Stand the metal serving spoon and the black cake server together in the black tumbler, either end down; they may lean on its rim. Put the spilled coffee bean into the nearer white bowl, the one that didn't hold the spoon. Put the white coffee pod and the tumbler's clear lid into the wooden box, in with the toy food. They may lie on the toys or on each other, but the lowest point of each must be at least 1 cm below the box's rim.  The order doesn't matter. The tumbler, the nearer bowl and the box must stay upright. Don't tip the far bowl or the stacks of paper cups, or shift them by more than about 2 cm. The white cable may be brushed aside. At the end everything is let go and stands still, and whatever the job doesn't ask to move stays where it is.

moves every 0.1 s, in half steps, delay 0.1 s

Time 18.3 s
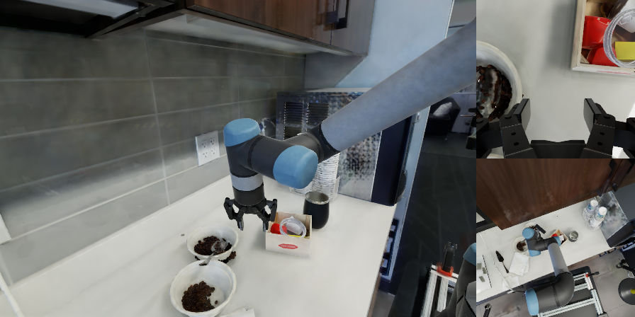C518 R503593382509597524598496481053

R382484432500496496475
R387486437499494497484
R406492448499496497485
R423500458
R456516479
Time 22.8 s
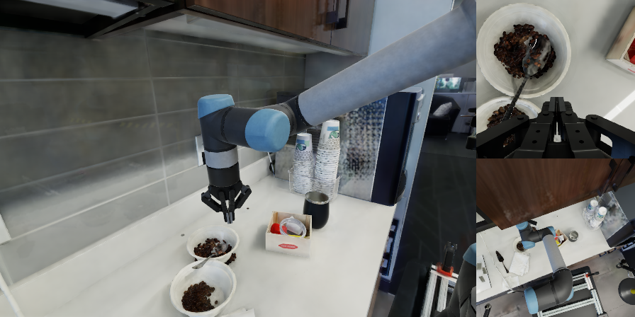C518 R492583379504599509598494517001

R466512475509522501505
R438524452516542500526
R423530441522552499516
R425536442523552497521
R435536453520544498509
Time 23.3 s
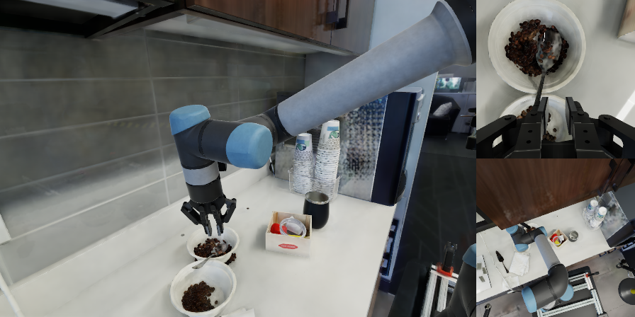C518 R480588369510598520599493486028

R463538476510526499500
R483540493505512499500
R500526504
R501512503
hold
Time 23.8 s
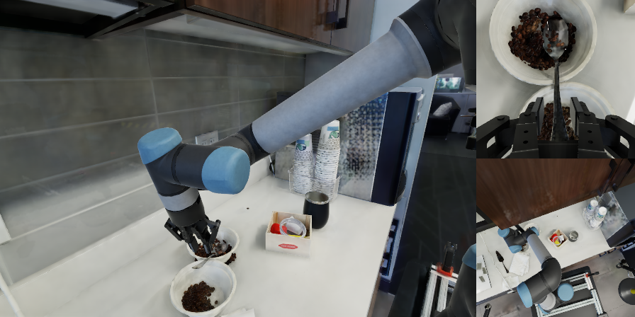C518 R475594367513596524596493474028

hold
R502520504500500500492
R503536506500500500492
R507550508500500500493
R508550509
R507542508
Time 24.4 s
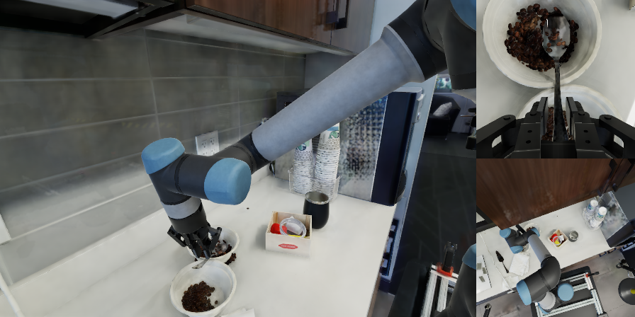C518 R476601368513596524596493474020

R505530507
R502516504498500499480
R502508504498500499480
R500502500500500500481
R500500500500500500490
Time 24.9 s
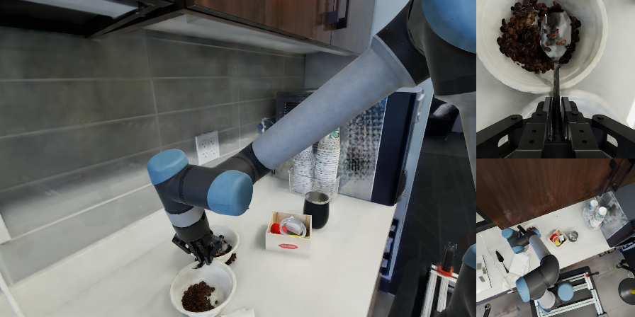C518 R476605369513596523596493474010

R500500500500500500490
R499500502500500500490
hold
hold
hold
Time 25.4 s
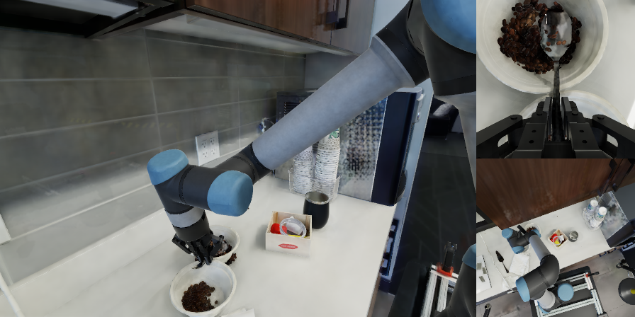C518 R476605369513596523596493474010

hold
R500476500
R500454500
R508424507497496501490
R514412512495490501490
R544414532485470505490
R567424548478454506490
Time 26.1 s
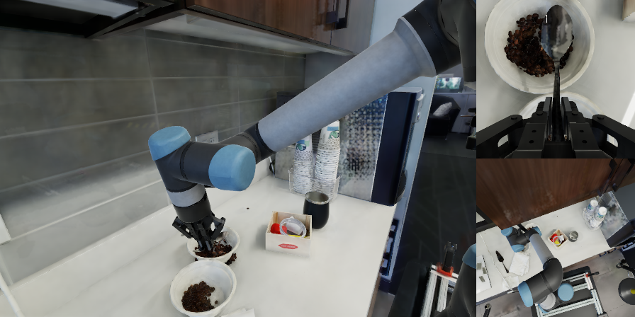C518 R479591371511597520598493481010

R594436566467438504490
R599438569465432501490
R607444571463428497490
R609444570465428493490
R608444572467430490490
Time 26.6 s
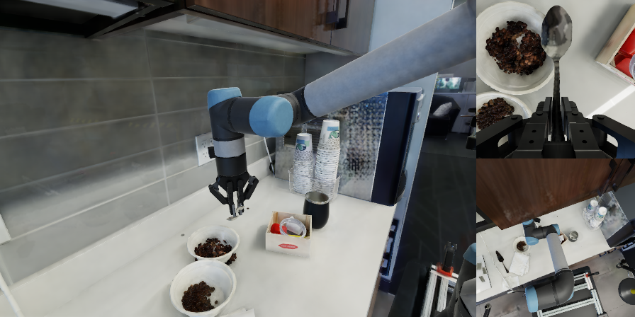C518 R502577386507600496593495536010

R610444573469430486490
R609444575470428480490
R611448576472428477490
R611448576474428473490
R611450576478430471490
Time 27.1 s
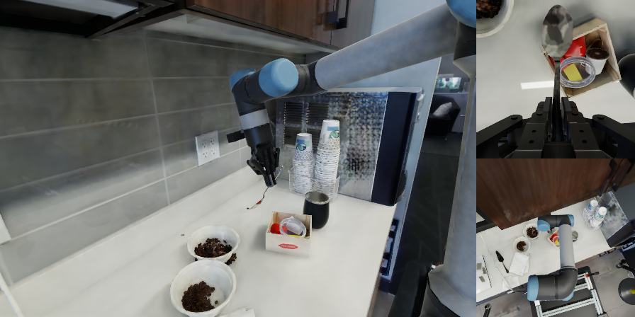C518 R528565403529594482558497582010

R613450577481430468490
R612452579485430466490
R606454576488434465490
R600458572492436465490
R579466555497450473490
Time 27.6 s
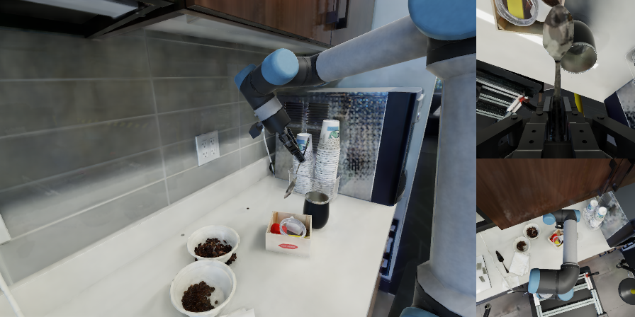C518 R552555421560580497506500600010

R560474540499462481490
R530486520501482491490
R514494508500494496490
hold
hold
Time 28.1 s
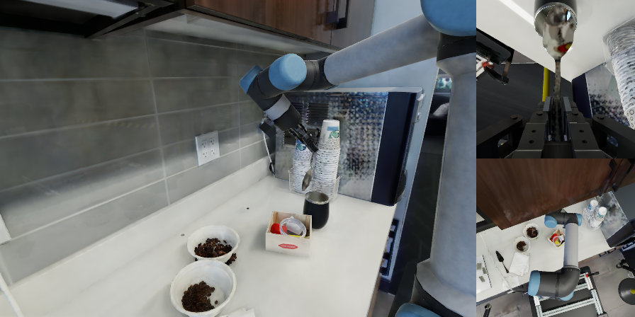C518 R560552426566575507490500599010

hold
hold
R521504500498498499490
R542510503497496498490
R553520505496496495490
R550526506498496496490
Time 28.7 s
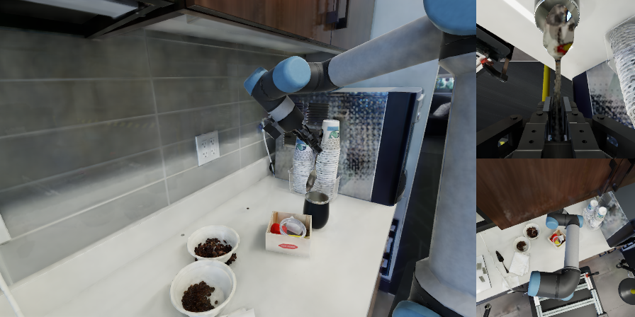C518 R566553427567574507488502599010

R531542502
R514552499
R501562498
R500566500
R500570500
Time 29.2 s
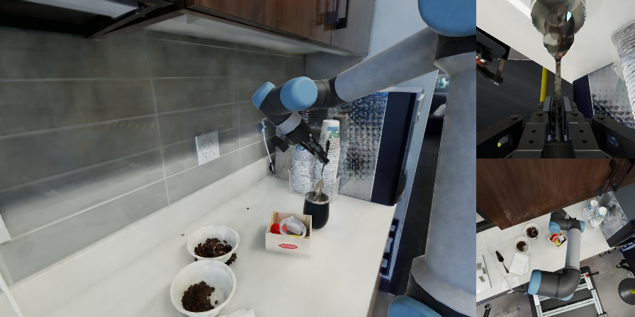C518 R569565427568573507487502599010

R500570500
R501562498
R501554498
R501544498
R500540500
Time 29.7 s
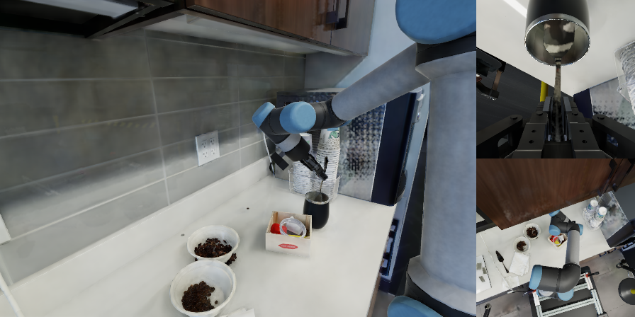C518 R569578427568573507487502599010

R500524500498500499530
R501512498498500499530
R501502498498500499530
R501502498500500500520
R500500500500500500508
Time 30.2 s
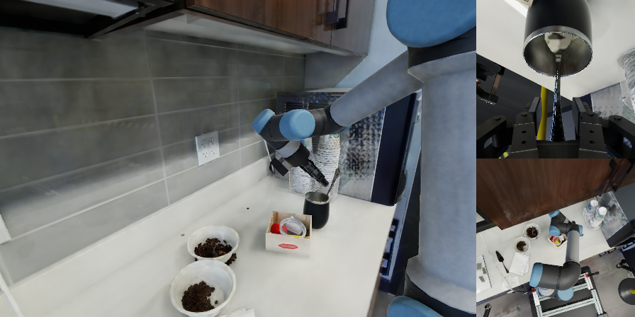C518 R569581427568573507487503599040

hold
hold
hold
hold
R485484498
R470468496
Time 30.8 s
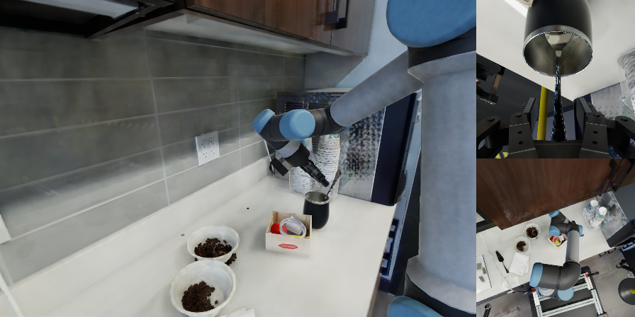C518 R569580427568573507487503599040

R447456499501498503500
R436454502499498506500
R431482515497492517488
R432512525497490526488
R424554544494484538488
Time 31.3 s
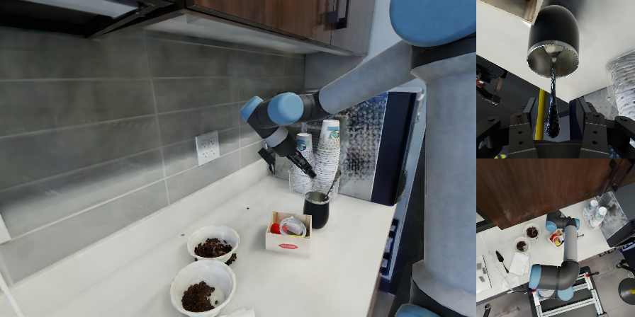C518 R555575429561579508483503598029

R416572553493482544500
R410586563490478550500
R408584562487478550500
R408586562484478551500
R408586562484478551500
